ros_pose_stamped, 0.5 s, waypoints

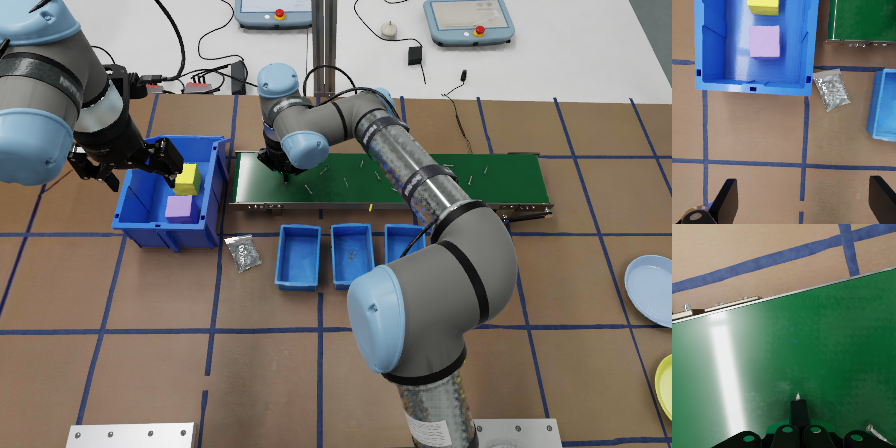R 674 76 13, -1 0 -100, -23 -97 0, 2. L 461 277 306, 1 -1 -100, 6 -100 1, 88. Camera 77 -17 915, 46 -3 -89, -1 -100 2
right_pose: {position: {x: 0.6739, y: 0.0762, z: 0.0132}, orientation: {x: -0.993, y: 0.114, z: 0.004, w: 0.000}}
right_gripper: {position: 0.0015}
left_pose: {position: {x: 0.4612, y: 0.2768, z: 0.3059}, orientation: {x: 0.999, y: 0.031, z: 0.006, w: 0.006}}
left_gripper: {position: 0.0876}

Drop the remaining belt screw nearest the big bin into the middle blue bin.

right_pose: {position: {x: 0.6657, y: 0.0683, z: 0.0574}, orientation: {x: -0.993, y: 0.115, z: 0.003, w: 0.000}}
right_gripper: {position: 0.0000}
